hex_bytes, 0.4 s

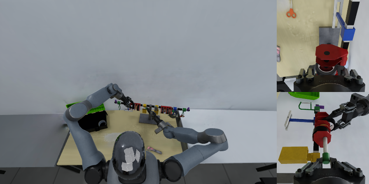R 57 942 640, -59 -8 80, 0 -100 -9, 18. L -78 926 661, 57 82 -2, 15 -8 99, 52. Camera 1242, -2 74 68, 100 3 0

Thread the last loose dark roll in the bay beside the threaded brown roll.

8457F383B814804807FFF802800804800800800E3F
